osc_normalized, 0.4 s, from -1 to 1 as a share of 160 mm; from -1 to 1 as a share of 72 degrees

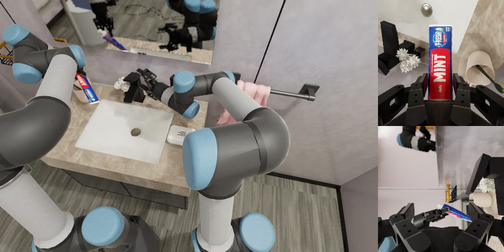R 578 209 278, 58 82 0, 0 0 -100, 85. L 616 507 249, 31 -26 -91, -8 95 -30, 39. Camera -104 -26 945, 55 1 -83, 4 -100 1

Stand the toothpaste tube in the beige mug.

[0.000, 0.000, 0.000, 0.000, 0.000, 0.000, -1.00, 0.254, 0.246, 0.174, 0.138, -0.199, -0.086, 1.00]
